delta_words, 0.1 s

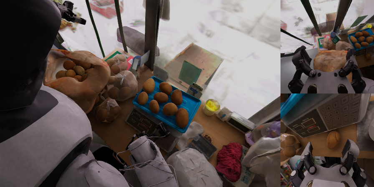R 45 855 245, 15 89 44, 56 29 -78, 100. L -287 469 731, 66 57 49, 61 -1 -80, 120. Camera 958, 0 85 53, 100 0 0

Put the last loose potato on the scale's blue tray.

R left 10 down 14 near 10 tipnear 2 cw 3 open 1
